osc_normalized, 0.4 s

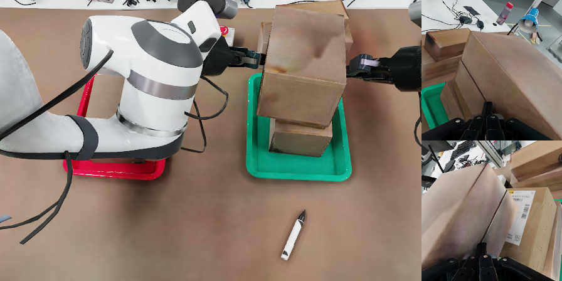R 449 -258 318, 49 59 -64, 18 -79 -59, 0. L 480 -100 320, 38 -77 -51, -62 -63 48, 0. Camera -8 -3 860, 49 0 -87, 0 -100 0

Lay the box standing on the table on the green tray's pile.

[0.221, -0.186, -0.061, -0.022, -0.126, -0.003, 1.00, 0.222, -0.184, -0.060, -0.019, -0.122, 0.007, 0.99]
